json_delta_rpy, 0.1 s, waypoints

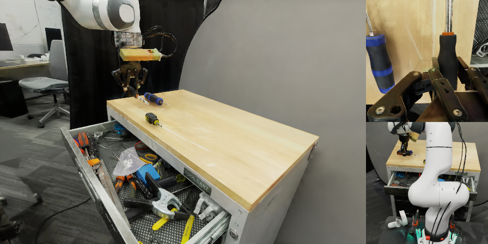R 639 291 65, 5 5 -100, -100 4 -5, 30. Camera 320 -367 265, 62 67 -41, 75 -65 7

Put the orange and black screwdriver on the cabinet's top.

{"arm": {"position": {"x": 27.7, "y": 9.1, "z": -15.0}, "rotation": {"roll": -2.3, "pitch": 0.3, "yaw": 1.8}, "grip": 0.00}}
